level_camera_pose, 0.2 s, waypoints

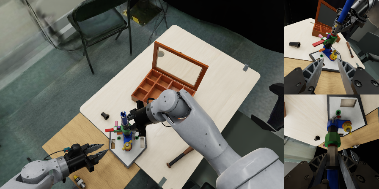R -65 755 268, -70 71 -5, 7 0 -100, 26. L -155 810 183, 77 39 50, 64 -41 -65, 35. Camera 902, 0 88 47, 100 0 0
R484689317430571495507500400026 L461703296577539550564459435035

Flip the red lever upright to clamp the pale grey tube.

R484689317430571495507500400000 L458705305578546542555480419036
